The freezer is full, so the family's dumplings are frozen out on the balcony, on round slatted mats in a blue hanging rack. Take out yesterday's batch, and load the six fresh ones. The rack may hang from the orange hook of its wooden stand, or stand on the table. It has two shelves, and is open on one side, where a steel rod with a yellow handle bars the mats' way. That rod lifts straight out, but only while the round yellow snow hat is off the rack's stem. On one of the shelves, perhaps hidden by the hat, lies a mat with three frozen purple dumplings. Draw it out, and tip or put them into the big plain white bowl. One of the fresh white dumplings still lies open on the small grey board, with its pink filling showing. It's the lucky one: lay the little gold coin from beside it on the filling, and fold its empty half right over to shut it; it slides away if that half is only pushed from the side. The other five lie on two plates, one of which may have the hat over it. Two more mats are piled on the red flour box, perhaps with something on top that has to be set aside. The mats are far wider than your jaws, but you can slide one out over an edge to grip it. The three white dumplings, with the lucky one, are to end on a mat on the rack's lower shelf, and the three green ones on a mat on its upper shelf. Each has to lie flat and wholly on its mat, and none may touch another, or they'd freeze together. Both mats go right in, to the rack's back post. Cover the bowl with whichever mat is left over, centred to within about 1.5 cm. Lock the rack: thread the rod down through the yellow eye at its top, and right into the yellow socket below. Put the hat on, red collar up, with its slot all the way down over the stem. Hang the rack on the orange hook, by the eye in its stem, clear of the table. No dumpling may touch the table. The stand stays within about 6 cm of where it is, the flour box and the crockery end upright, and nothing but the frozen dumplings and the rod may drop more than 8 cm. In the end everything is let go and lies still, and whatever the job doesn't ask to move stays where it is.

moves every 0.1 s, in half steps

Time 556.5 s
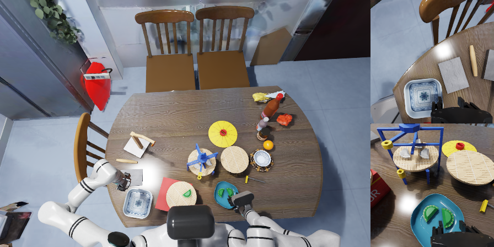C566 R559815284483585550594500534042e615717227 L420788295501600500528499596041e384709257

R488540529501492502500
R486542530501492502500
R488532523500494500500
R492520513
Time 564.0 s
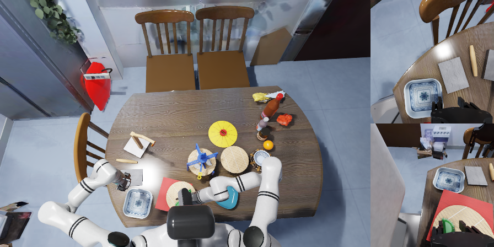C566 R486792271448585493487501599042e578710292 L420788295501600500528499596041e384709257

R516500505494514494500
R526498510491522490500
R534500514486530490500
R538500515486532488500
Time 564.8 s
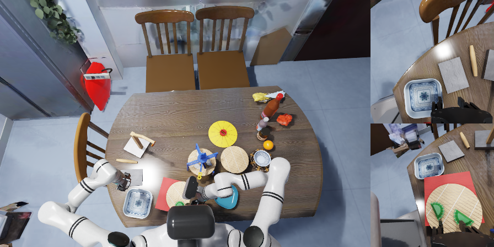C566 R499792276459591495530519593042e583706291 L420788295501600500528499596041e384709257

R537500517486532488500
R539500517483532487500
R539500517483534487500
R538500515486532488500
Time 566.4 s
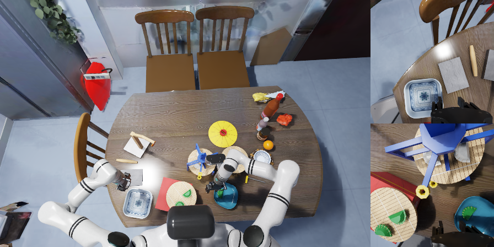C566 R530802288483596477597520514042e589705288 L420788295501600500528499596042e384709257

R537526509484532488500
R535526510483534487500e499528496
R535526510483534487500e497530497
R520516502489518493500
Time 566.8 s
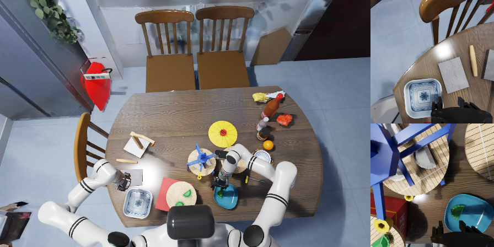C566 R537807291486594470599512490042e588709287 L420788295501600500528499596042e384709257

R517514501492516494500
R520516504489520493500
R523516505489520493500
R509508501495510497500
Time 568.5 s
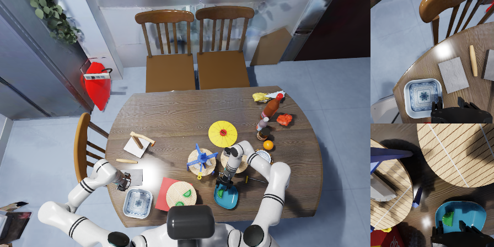C566 R544815292486592463593500464042e585715287 L420788295501600500528499596042e384709257

R492546475500504500500
R490548476500506500500
R493536479
R498524486
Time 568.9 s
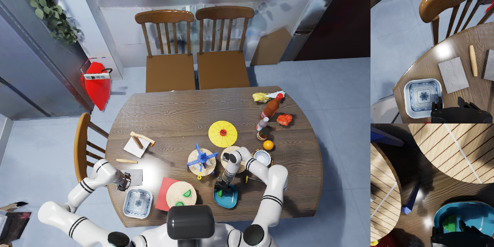C566 R542822288484592463592500462042e585720285 L420788295501600500528499596042e384709257

R499512496500500500476
R499506498500500500476
R502502499500500500486
R502502499500500500489
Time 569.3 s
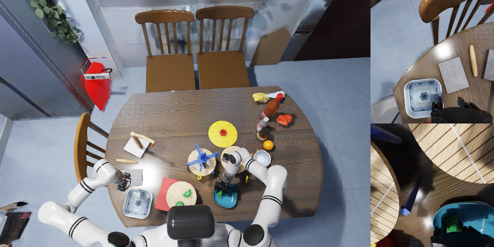C566 R542823288484591463592500462031e585721285 L420788295501600500528499596042e384709257

R502502499500500500489
R502502499499502498489
R502488499
R502476499
R503460501
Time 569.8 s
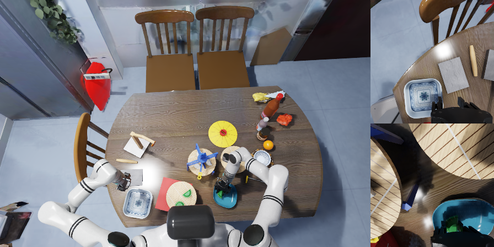C566 R542820287485591462592499461031e586719285 L420788295501600500528499596042e384709257

R503450503
R504458505e518482496
R503470503e515490493
R506488498
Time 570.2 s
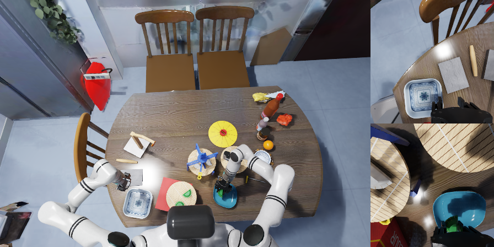C566 R542813287484591463592500461031e588715285 L420788295501600500528499596042e384709257

R504496501
hold
hold
R485486501502506499490
R471474501502512499490
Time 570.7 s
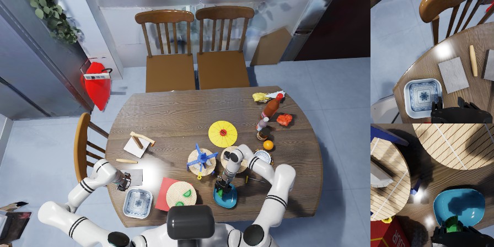C566 R540811287484592463591499458031e589714285 L420788295501600500528499596042e384709257

R446454503501518502490
R429440502501524502490
R420432501503526501490
R420434501503528501490
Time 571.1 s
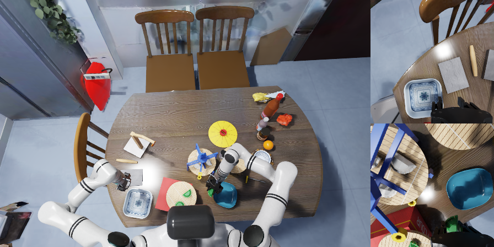C566 R525798287477592467581499441031e587709288 L420788295501600500528499596042e384709257

R427448503501524502490e483490512
R434462503501520502490e479498513
R438472497500518500490
R432482499503520501490
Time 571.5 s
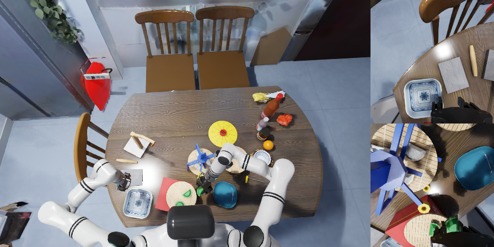C566 R511791287471592472569499427031e583707290 L420788295501600500528499596042e384709257

R429492500503522501490
R436496498501520502490
R434504498501520502490
R432514497502522499490
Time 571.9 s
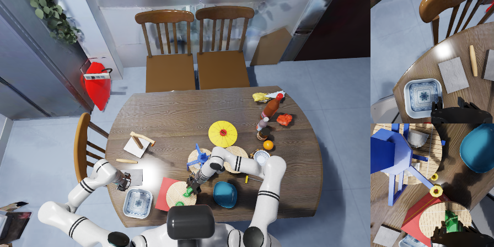C566 R498791288467592478554500416031e576708293 L420788295501600500528499596042e384709257

R433514494503520501490
R434514496501518502490e456528508
R432518497500520500490e449532506
R444514495501516502490
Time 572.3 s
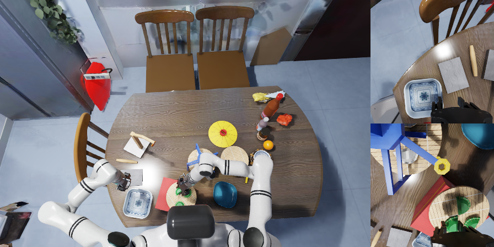C566 R486794287464592483541500409031e568711295 L420788295501600500528499596042e384709257

R469522495501506502490
R485536499
R493530498
R497518497
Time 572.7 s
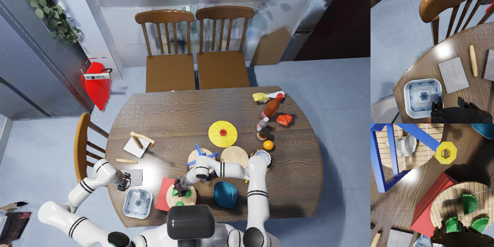C566 R481799287463592485538500408031e564715295 L420788295501600500528499596042e384709257

R500510500500502500514
R500504500500502500513
R500502500500500500509
hold
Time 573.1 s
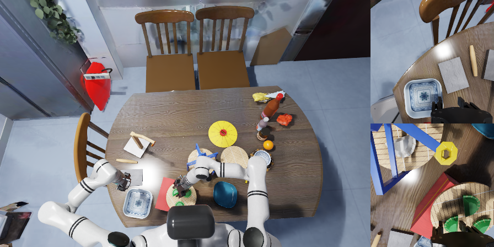C566 R481800287463592485538500407042e564716295 L420788295501600500528499596042e384709257

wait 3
R499482498
R499462498
R499458503
R501466504
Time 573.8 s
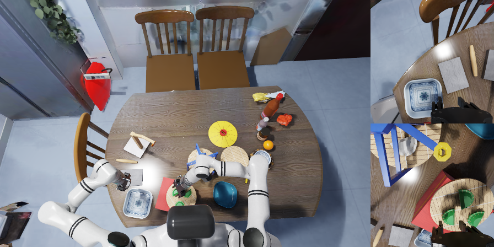C566 R481794287463591485538500407042e564713295 L420788295501600500528499596042e384709257

R501480504
R501492502
hold
hold
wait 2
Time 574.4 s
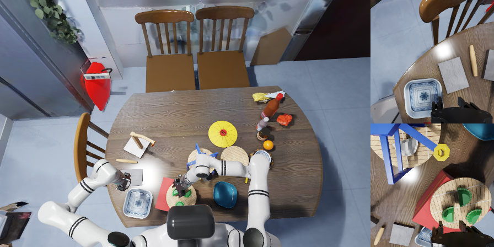C566 R481792287463592485538500407042e564711296 L420788295501600500528499596042e384709257

R504496505508500504482
R504496507515500508482
R510494511523498513489
R511490515531498517500
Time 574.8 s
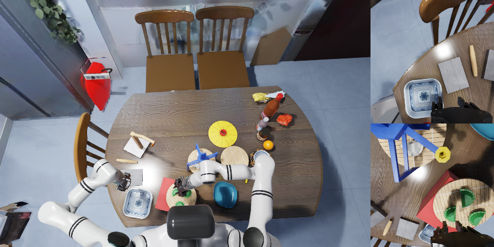C566 R481791287457590494538511408025e569711295 L420788295501600500528499596042e384709257

R512490519533498519500
R512490517534496521500
R513490515534498521500
R513490515533498519500
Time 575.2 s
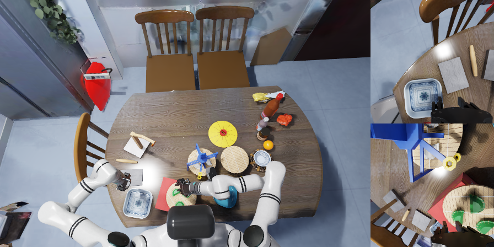C566 R484788291443581517536543417025e583718287 L420788295501600500528499596042e384709257

R511490515533498519500
R511490513531500519500
R513490506531498519500
R514490506531498519500
